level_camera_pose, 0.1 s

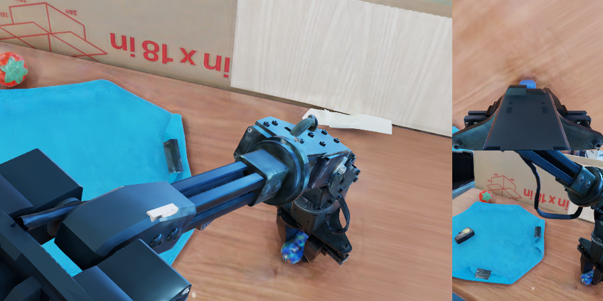R 77 567 262, 1 100 2, 68 0 -73, 21. Camera 589, 0 84 54, 100 0 0
R519642315501600502568500427021

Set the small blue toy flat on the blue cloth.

R515634317501600501567501426000
